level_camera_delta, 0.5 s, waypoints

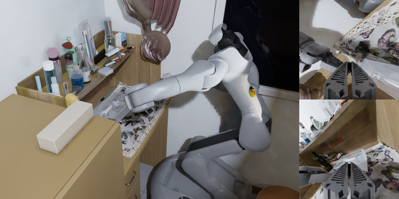R -41 950 1460, -97 24 1, 14 51 85, 8. L -29 968 1428, 11 50 86, -72 64 -27, 14. Camera 1090, 0 56 83, 100 0 0

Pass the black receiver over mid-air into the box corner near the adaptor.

R500499500500500501494 L500500500499500500496
